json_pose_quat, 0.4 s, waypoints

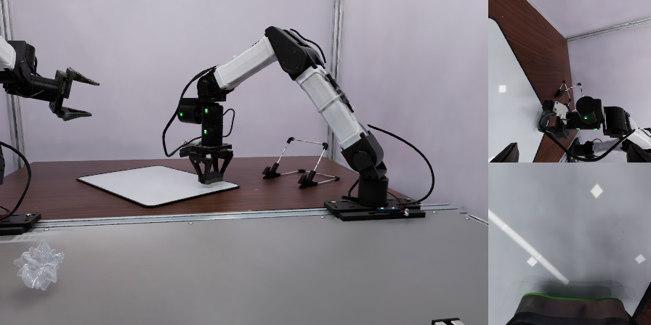R 276 -64 30, 2 3 -100, 73 -68 -1, 65. L 336 253 241, 46 -86 -22, -11 -30 95, 82. Camera -802 14 270, 97 -15 -18, -15 -99 0
{"right": {"position": [0.276, -0.064, 0.030], "rotation": [0.012, -0.917, -0.398, -0.015], "gripper": 0.065}, "left": {"position": [0.336, 0.253, 0.241], "rotation": [0.582, 0.775, 0.096, 0.225], "gripper": 0.082}}

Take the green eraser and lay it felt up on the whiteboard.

{"right": {"position": [0.267, -0.072, 0.020], "rotation": [-0.003, -0.917, -0.398, 0.007], "gripper": 0.048}, "left": {"gripper": 0.083}}
